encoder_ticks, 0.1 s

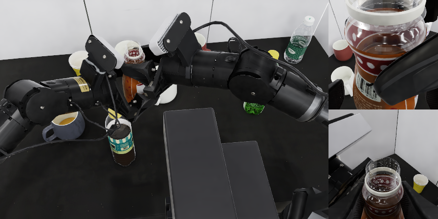R joints 58 74 -84 -1 32 0, 225 33 417, 52 80 -30, 84 -54 0, 37. L joints -43 66 -73 -19 42 23, 226 30 352, 46 -75 -48, -85 -52 0, 89. Camera -189 34 852, 57 -8 -82, -13 -99 0
2708,2893,1095,2035,2408,2050,37,1562,2804,1222,1829,2520,2311,89

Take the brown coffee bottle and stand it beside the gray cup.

2708,2893,1095,2035,2408,2050,0,1561,2804,1228,1830,2521,2310,88
